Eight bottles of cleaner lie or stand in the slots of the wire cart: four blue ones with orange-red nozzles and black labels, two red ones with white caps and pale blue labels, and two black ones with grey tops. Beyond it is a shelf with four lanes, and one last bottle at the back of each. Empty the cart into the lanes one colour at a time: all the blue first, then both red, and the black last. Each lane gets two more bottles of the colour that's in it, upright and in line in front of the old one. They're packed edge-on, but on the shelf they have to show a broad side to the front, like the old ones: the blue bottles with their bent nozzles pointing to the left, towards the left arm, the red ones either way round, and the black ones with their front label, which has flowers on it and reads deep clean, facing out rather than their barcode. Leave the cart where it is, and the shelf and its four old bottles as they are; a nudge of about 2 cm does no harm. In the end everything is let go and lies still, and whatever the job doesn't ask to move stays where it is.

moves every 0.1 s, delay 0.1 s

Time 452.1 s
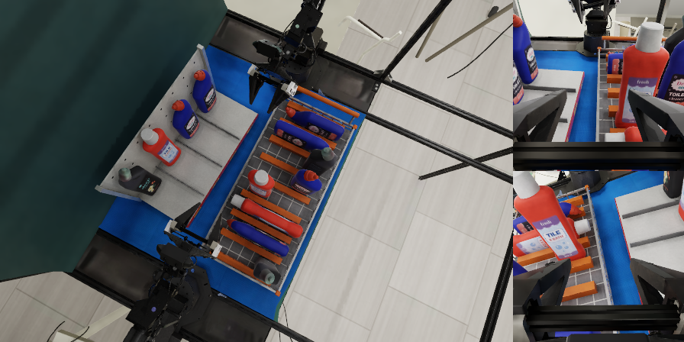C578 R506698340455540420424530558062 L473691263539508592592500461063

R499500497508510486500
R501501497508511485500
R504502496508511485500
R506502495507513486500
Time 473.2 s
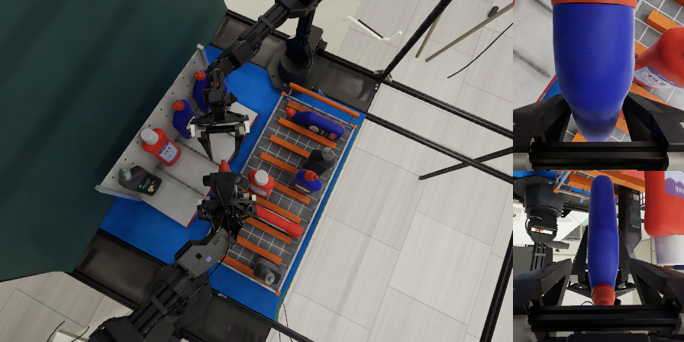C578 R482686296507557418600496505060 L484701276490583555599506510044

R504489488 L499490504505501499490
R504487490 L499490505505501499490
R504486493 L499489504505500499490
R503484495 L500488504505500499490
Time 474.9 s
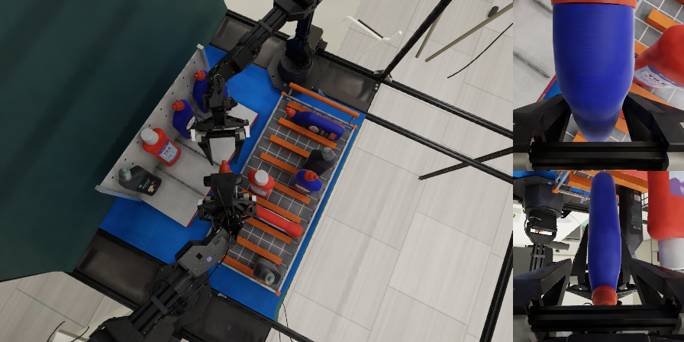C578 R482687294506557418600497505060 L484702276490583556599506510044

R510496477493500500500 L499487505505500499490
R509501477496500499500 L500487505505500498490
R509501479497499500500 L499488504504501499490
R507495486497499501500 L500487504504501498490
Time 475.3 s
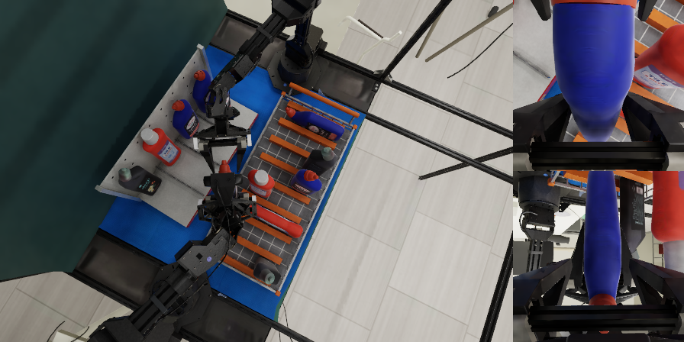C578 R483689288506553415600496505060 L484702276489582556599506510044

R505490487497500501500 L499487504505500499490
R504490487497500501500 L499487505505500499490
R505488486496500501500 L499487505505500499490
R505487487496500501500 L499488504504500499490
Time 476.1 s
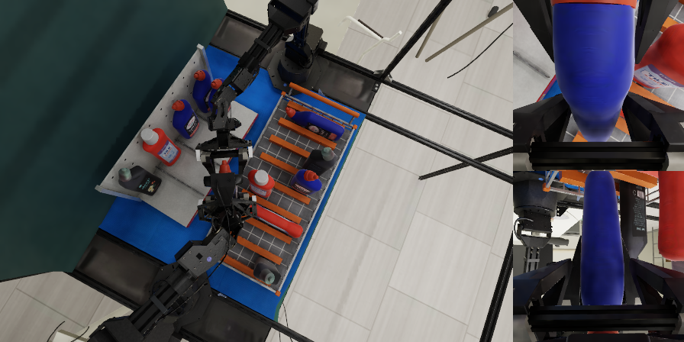C578 R484695282507553416600495505060 L484702276490583555599506510044

R505482492496500502500 L499487505505500499490
R505482494497500502500 L499487505505500499490
R504481495497500501500 L499487505505500499490
R504481495497499501500 L499488504504500498490
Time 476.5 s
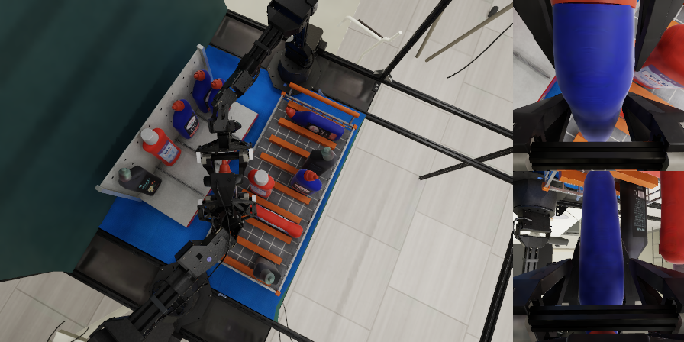C578 R484696281507553415600495505060 L484702276489582556599506510044

R505482495496499501500 L500487504504501498490
R504482496496500502500 L499488504504500498490
R504482496497500501500 L499487504505500499490
R504482496497500501500 L499487505505500499490
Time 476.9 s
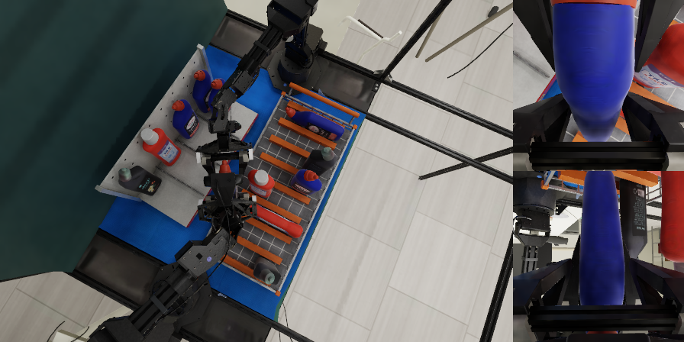C578 R484696280507552415600495505060 L484702276490583555599506510044

R505483497497499501500 L499487505505500499490
R505483496497500501500 L499487504505500499490
R504482496497500501500 L500487504504501498490
R504482496497500502500 L500488504504501499490
R504482496497500501500 L499488504504500499490
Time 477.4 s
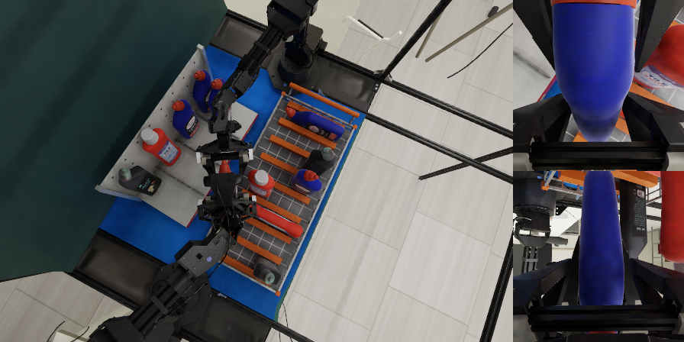C578 R484696280507553415600495505060 L484702276490583556599506510044

R505482496497500501500 L499487505505500498490
R505482496496500501500 L499487505505500499490
R504482496496499501460 L499487504505500499490
R505482496497499501460 L499487504505500499490
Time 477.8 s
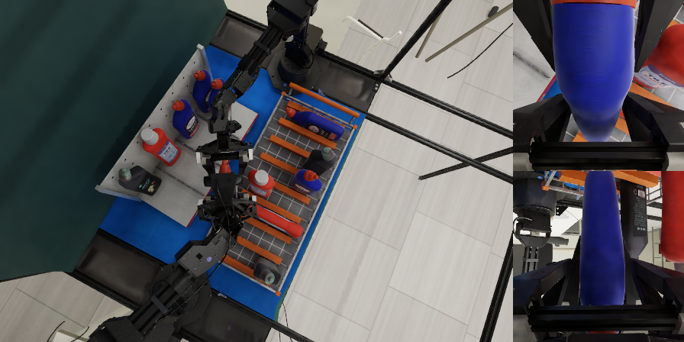C578 R484696280507553415600495505054 L484702276490582556599506510044

R504482496497500502460 L500487504504500498490
R504483497497500502460 L500487504504501499490
R505483496497500501460 L499487504504500499490
R504483497497500501460 L499488504504500499490
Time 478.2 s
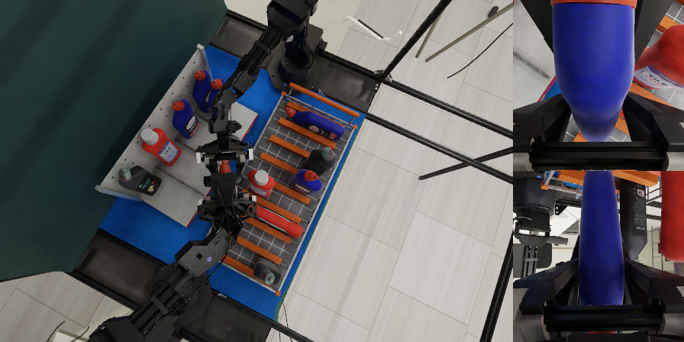C578 R484695280507553415600495505044 L484702276489582556599506510044

R504483497497500502490 L499487504504500498490
R504483497497500502490 L499487504504500498490
R504483497497500501490 L499487504504500498490
R504483497497500501490 L500487504504500498490
R504483497497500501490 L499487504504500498490
R504483497497499502490 L500487504504500498490
R504483497497500502490 L500487504504500498490
R504483497497500501490 L500487504504500498490
R504483497497500501490 L499487504504500498490
R504483497497499502490 L499487504504500498490
R504483497497499502490 L500488504504500499490
R504483497497500501490 L500488504504500499490
R504483497497500501490 L500488504504500498490
R504483497497500501490 L499488504504500499490
R504483497497500501490 L499488504504500499520
R504483497497499502490 L500488504504501498520
R504483497497500502490 L499488504504500499516
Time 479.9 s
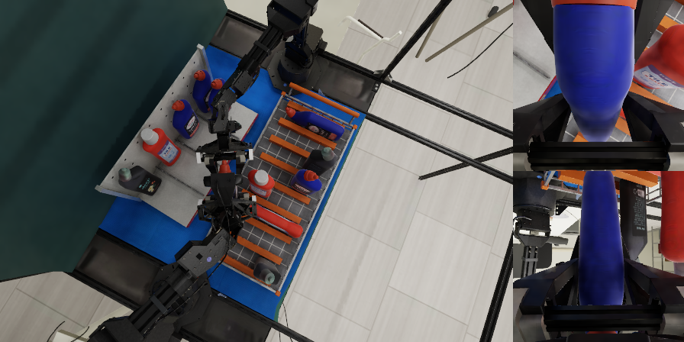C578 R484696280507553416600495505044 L484701276490582556599506510053

R504479497496500501490 L500492504
R505477497495500501490 L500494504
R505477497495500501490 L501495503
R504477497495500501490 L500495503
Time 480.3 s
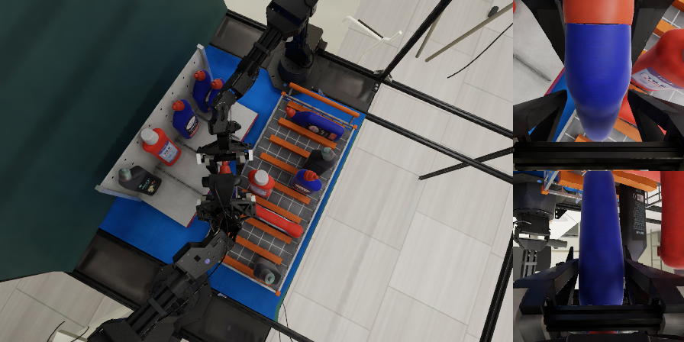C578 R484697280507554416600495506044 L484700276490581558599505509062

R503475499495500502490 L501484496
R503473502495499503490 L502473488
R501474512495496505490 L502464483
R499473522495493507490 L503463481501501498500
R496471528496489509490 L501468484501502498500
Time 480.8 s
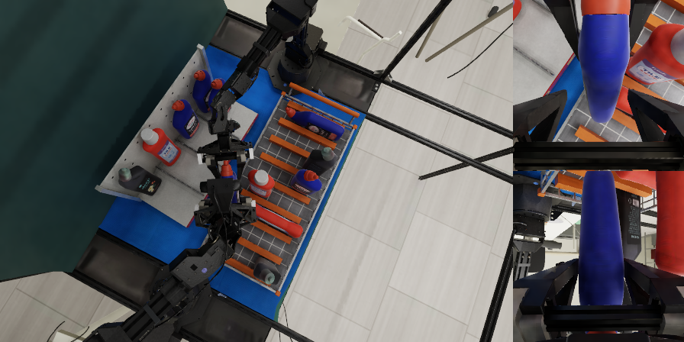C578 R484699282511555417599497511044 L484692271490581558599505510062

R495468529496485511490 L500474488501503499500
R499467524497483512490 L500481493501504500500
R501468520497481513490 L500486497502505500500
R501468515497481513490 L500489499502505499500
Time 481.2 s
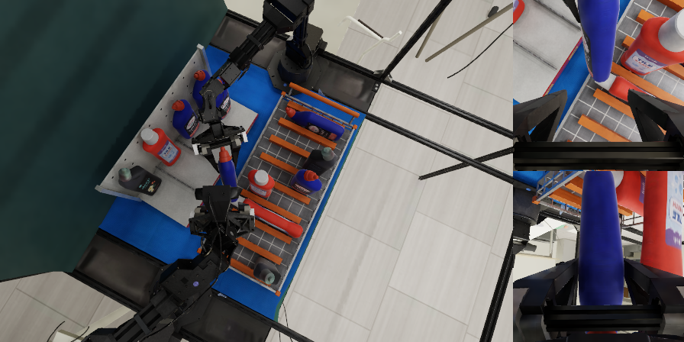C578 R482700293521559422595506530044 L484685267493581558600505506062

R500471514497481512490 L500491500502505499500
R499476513498481512490 L499493502501505499500
R498478513499481511490 L499495503501505499500
R499479513499480511490 L497495504501505500500
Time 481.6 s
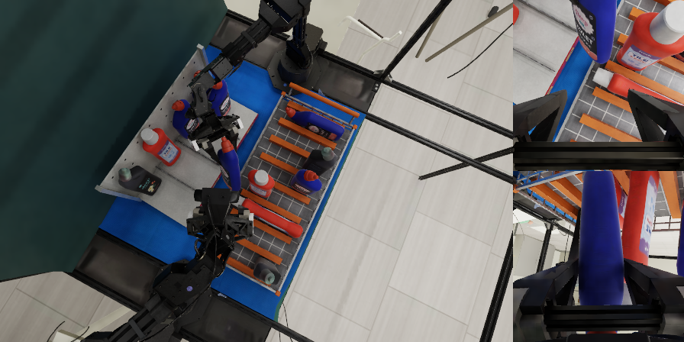C578 R482699300533564430583515553044 L484683266498581559600504498062

R501480514499480511490 L497496503501505500500
R503481514499480511490 L498498503501504500500
R505481514499480510490 L498498504502504500500
R507480514499480509490 L498500503501504500500
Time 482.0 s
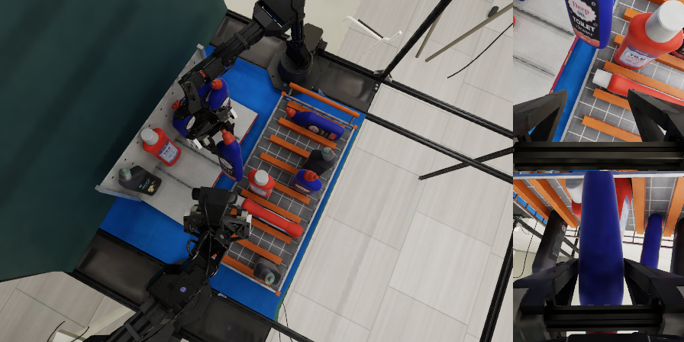C578 R483700306543570443565520573044 L484681266502580560600503492062

R508481514499479509490 L497502503501504500500
R509482514499479509490 L497502503500504500500
R510482515499479509490 L497502503501505501500
R511483515499479509490 L497502503501505501500
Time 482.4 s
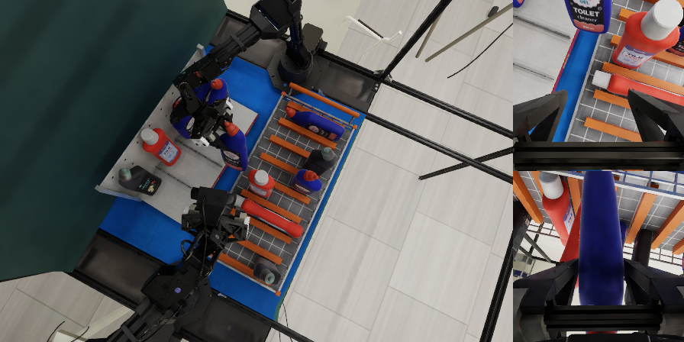C578 R485700313551575457542521588044 L483681266506580560599503485062

R511483515500479508490 L498502503501504500500
R511484514500479508490 L498501503500504500500
R512484514500478508490 L498502503500504500500
R512485514500478508490 L498501503501504500500
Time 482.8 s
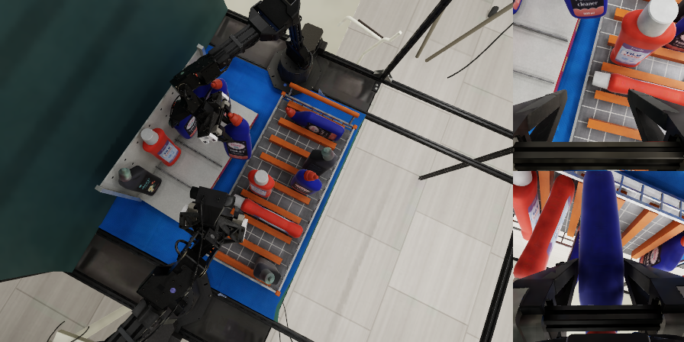C578 R487701320555579474517520597044 L483681266510579560598503479062

R511486514500478508490 L498501503501504500500
R510487514501478507490 L498502503501504500500
R510487514501478507490 L497503503500504501500
R509487515501478507490 L498502503500504500500
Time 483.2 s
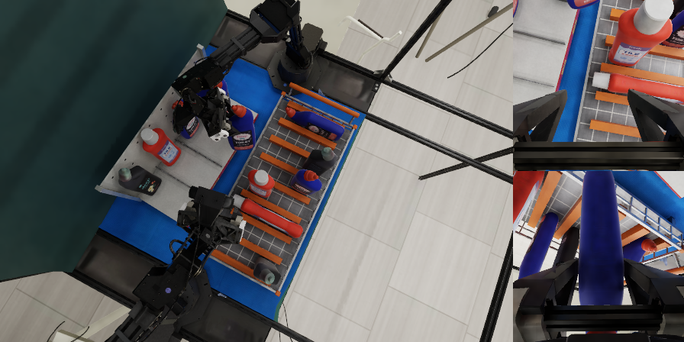C578 R490702327556582492489517598044 L483680266514579560596503473062

R508488514501478508490 L498502503500504500500
R508489514501478508490 L498502503501504500500
R507489514501478508490 L499503503501504500500
R507489514502478507490 L499502502501504500500
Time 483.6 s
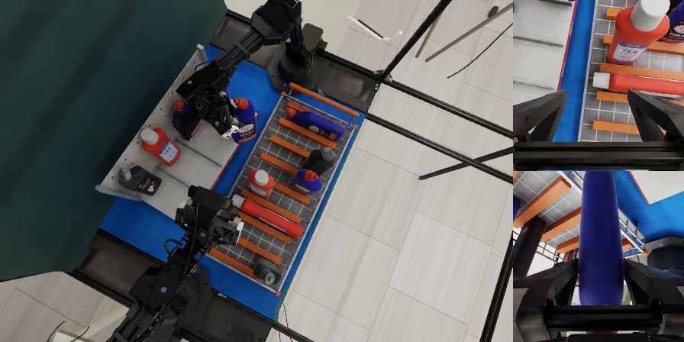C578 R491703332553585508465513593044 L482680266517578560595503468062

R506491515503479507490 L499502502500504500500
R506491516503479507490 L498502502501504500500
R505492516503479507490 L498502503501504500500
R504491516502479507490 L499503503501505500500
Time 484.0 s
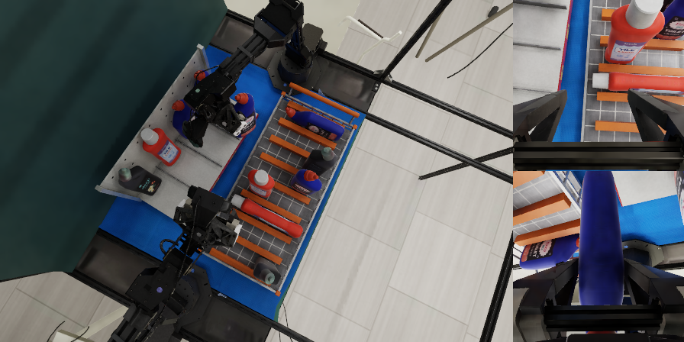C578 R492705338543586528438506578044 L482680266522577560592504462062

R503491517502479507490 L499503503500505500500
R501495515502481507490 L499502502500505500500
R499498512501485507490 L499502502501504500500
R499499509500488507490 L500502502501503500500
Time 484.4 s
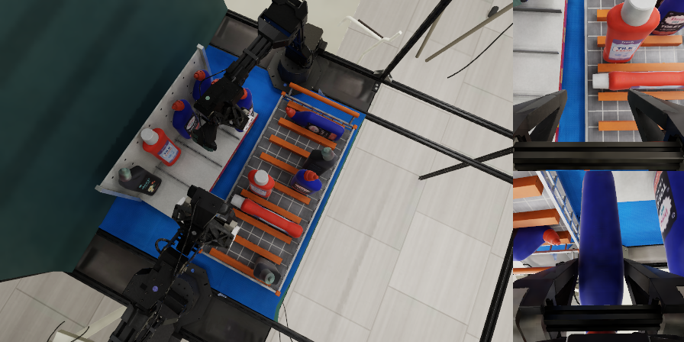C578 R491708343534585540422501562044 L482680266525577559590504456062

R500494506499493506490 L500503503
R501492502498497505490 L499503503500501500500
R501492501498498505490 L499503503
R501493501498499505490 L499503503500501500500
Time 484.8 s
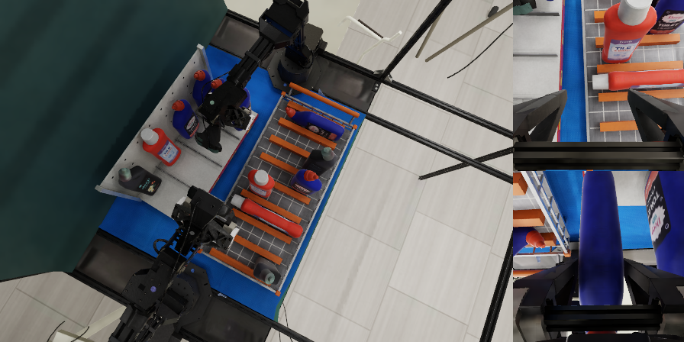C578 R490712346528585545416498554044 L482680266527576559588505453062

R500493501498499504490 L500503503
R500494501498499504490 L499502503
R500494501498499504490 L499502503500501500500
R500493501498499504490 L499503503
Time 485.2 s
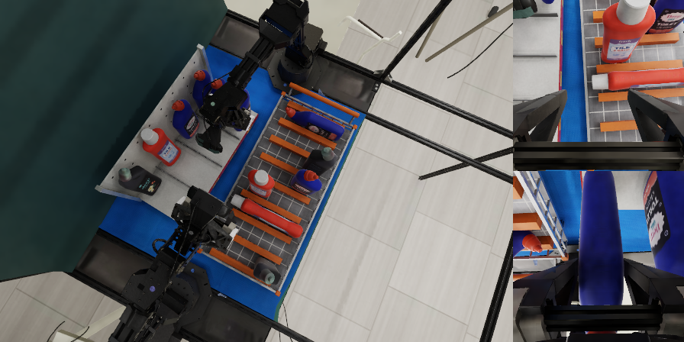C578 R490715346526585546415498553044 L482680265529576558587505451062

R500490500498499504490 L499503503
R500489500498500504490 L500503503
R501488500498500503490 L500503503
R501487500498500503490 L500503503
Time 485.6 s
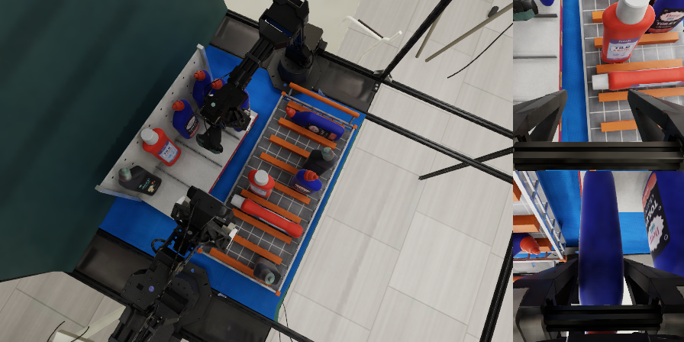C578 R489716346526585546415498552044 L482680266529576558587505450062

R501487500498500503490 L500502503
R501487500498500504490 L500503503
R501487500498500504490 L500502502
R501487500498501503490 L500503502
R501487500498500503490 L500502502
R501487500498500504490 L500502502
R501487500498500504490 L500503501
R500487500498501504490 L500503502
R501486500498500504490 L500503502
R501487500498500504490 L500502502
R500492501500501504490 L500503501
R499496503501501504490 L501502501
